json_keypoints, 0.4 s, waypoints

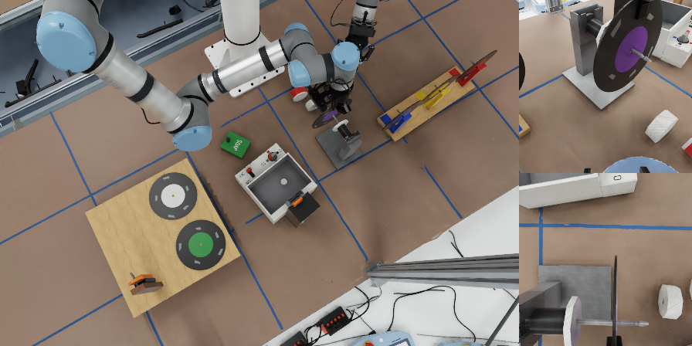R 430 133 216, 3 7 -100, -100 -2 -3, 4. L 302 302 153, 50 -44 -74, -66 -75 0, 47. Camera 787 -377 1445, -22 13 -97, 50 86 0
{"right": {"points": [426.9, 125.0, 335.4, 442.0, 133.6, 216.1, 418.2, 133.1, 215.4]}, "left": {"points": [241.5, 354.7, 242.2, 279.9, 276.7, 152.8, 324.0, 327.3, 152.9]}}

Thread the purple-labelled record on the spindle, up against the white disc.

{"right": {"points": [472.8, 125.7, 337.5, 486.8, 134.3, 218.1, 465.0, 133.8, 217.5]}, "left": {"points": [241.5, 354.7, 242.2, 279.6, 276.5, 152.8, 324.3, 327.5, 152.9]}}
